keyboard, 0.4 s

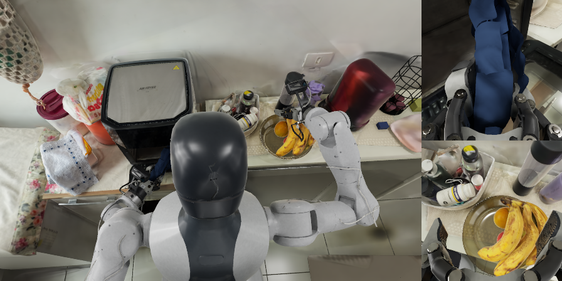R 301 816 618, -25 60 76, 95 -1 32, 121. L -229 994 422, 53 15 83, 83 10 -55, 32. Camera 1106, -1 87 49, 100 1 0

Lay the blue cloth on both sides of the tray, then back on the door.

L> a14 f7 s44 k2 e10 j2 x32
